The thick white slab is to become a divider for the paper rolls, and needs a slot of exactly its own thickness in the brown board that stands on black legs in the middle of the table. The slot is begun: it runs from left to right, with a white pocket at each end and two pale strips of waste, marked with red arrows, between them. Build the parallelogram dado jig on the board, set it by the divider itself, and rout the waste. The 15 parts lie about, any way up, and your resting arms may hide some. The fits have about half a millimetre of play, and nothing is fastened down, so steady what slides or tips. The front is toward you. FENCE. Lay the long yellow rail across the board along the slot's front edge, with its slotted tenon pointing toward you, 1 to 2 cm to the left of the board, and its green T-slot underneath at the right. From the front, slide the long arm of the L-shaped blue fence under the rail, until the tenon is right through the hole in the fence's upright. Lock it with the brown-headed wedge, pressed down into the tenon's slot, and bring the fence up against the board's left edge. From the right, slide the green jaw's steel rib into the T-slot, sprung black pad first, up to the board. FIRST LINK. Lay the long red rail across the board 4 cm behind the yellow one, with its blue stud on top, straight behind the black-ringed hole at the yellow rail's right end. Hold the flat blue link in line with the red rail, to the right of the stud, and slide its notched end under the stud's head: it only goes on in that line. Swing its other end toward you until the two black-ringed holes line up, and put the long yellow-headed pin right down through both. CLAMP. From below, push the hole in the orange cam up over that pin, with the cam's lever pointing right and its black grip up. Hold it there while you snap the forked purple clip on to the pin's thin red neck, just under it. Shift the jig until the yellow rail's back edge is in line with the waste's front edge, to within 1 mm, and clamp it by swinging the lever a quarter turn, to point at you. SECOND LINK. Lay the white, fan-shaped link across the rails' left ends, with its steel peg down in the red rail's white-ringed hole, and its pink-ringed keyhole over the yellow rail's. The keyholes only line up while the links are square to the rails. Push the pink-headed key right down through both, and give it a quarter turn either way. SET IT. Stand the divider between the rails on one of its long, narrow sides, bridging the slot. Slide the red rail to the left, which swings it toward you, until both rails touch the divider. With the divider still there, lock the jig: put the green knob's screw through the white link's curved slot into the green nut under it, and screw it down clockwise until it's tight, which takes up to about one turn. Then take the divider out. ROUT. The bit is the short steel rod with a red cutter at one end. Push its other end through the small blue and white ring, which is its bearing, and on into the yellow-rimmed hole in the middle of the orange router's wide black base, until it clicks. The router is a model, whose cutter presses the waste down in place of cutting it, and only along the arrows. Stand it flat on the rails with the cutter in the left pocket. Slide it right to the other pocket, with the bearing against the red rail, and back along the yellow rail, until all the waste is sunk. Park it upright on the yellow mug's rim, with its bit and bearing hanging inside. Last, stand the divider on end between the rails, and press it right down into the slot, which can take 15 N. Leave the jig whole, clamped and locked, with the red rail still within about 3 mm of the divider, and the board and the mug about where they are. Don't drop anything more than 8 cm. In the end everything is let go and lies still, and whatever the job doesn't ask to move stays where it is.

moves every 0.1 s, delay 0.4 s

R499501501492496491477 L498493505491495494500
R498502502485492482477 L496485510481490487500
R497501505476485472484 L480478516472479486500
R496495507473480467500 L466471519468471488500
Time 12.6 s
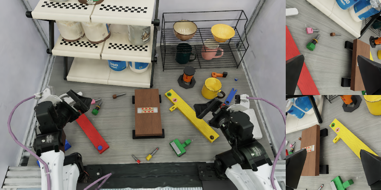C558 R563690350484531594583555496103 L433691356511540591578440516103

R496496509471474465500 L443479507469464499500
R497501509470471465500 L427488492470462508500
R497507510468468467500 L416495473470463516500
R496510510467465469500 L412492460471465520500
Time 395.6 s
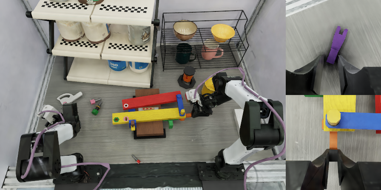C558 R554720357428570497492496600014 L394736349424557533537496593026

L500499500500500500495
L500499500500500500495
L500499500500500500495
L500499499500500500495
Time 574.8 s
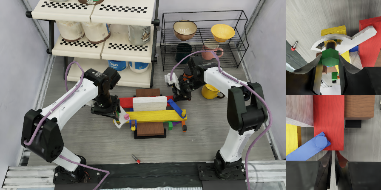C558 R533719376429571499497498600005 L469708350501600502516498599028

L499502500500530501490
L499502500500543501490
L500502501500550502490
L500502501500553502490
L500502501500555502490
L500502500500556502490
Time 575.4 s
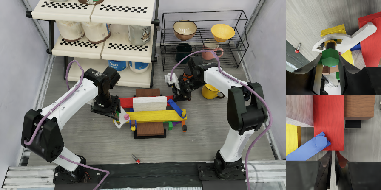C558 R533719376429571499497498600005 L469708350502600503530497595028

L500501500500557502490
L500501500500557502490
L500501500500558503490
L500501500500558503490
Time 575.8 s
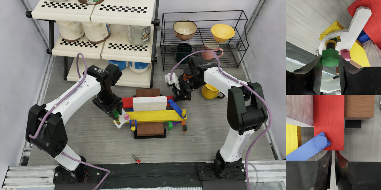C558 R533719376429571499497498600005 L469708350502600502570497571028

L500501501500558503490
L500501501500557503490
L500501501501557503490
L500501501501557503490
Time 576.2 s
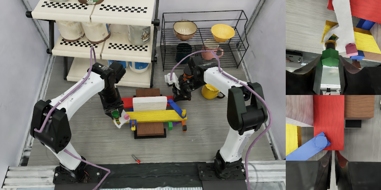C558 R533719376429571499497498600005 L469708350503600501596496527028

L500501501500557503490
L499500501500557503490
L499499501501557503490
L499498501501557503490
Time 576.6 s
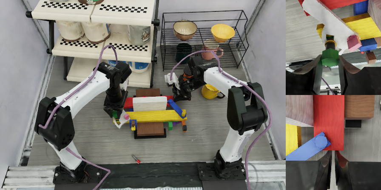C558 R533719376429571499497498600005 L469709350503600500597497475028

L499497501502557503490
L498497501502556502490
L498497501503556502490
L497499500502556503490
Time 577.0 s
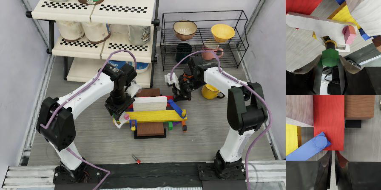C558 R533719376429571499497498600005 L469709350503600500571498430028

L497501500501557503490
L497501500501542503490
L497501500501527503490
L497500500501514503490
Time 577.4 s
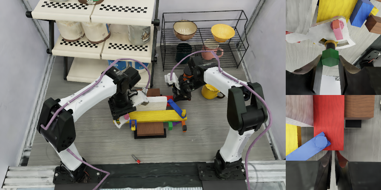C558 R533719376429571499497498600005 L470709350502600499527498404028

L497500499500508503490
L497500499500505502490
L497500499501503502490
L498500499
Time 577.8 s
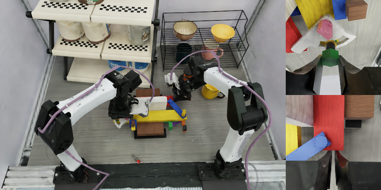C558 R533719376429571499497498600005 L470709350502600498489499401028

L498500500
L498500500
L498501500
L498501500
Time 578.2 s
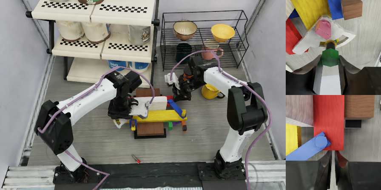C558 R533719376429571499497498600005 L470709350501600498484498401028

hold
hold
hold
hold
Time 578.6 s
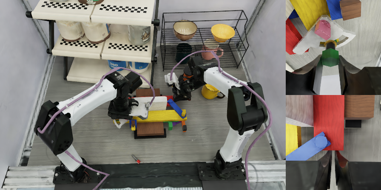C558 R533719376429571499497498600005 L470709350501600499483499401028

L499499500500510500490
L500498499501520499490
L500498499501529499490
L501498499501534500490
L501500500500537501490
L501502500499538502490
